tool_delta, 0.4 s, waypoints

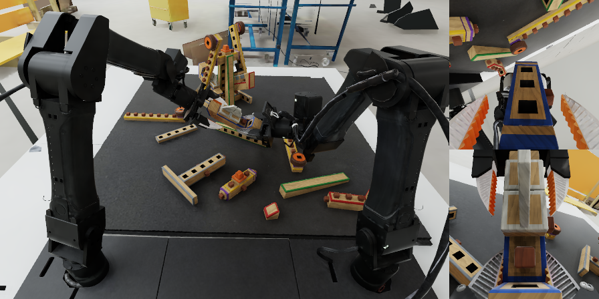R 60 402 592, -91 16 38, 28 -42 86, 31. L -12 376 599, 85 52 -2, 26 -41 87, 63. Camera 557, 0 64 77, 100 -1 0

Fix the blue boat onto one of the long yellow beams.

R500500500500500500488 L493502499501500501501
